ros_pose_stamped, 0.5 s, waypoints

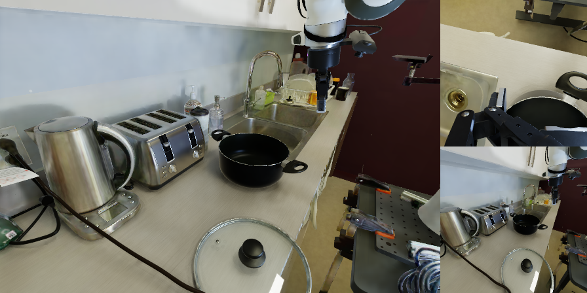R 364 -41 278, -15 -19 -97, -19 97 -16, 88. Camera 293 627 450, 46 -76 -46, -84 -53 3
pose: {position: {x: 0.3635, y: -0.0409, z: 0.2778}, orientation: {x: 0.086, y: -0.989, z: 0.090, w: 0.082}}
gripper: {position: 0.0876}

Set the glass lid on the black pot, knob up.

pose: {position: {x: 0.3702, y: 0.1423, z: 0.2048}, orientation: {x: 0.031, y: -0.999, z: 0.041, w: -0.016}}
